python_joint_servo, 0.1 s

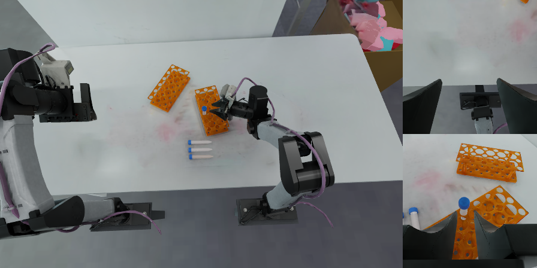R joints 8 100 46 32 -57 -23, 389 -88 128, 39 90 -20, 92 -38 8, 26. L joints 10 86 111 -87 4 11, 280 326 314, 48 1 -88, -2 -100 -2, 87. Camera -5 -40 852, 36 0 -93, -4 -100 -2
right.servo_j([0.146, 1.743, 0.807, 0.562, -0.988, -0.393])
right.gripper.move(0.026)
left.servo_j([0.180, 1.505, 1.938, -1.514, 0.077, 0.186])
left.gripper.move(0.087)

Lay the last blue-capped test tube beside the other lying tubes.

right.servo_j([0.120, 1.777, 0.799, 0.678, -1.025, -0.300])
right.gripper.move(0.027)
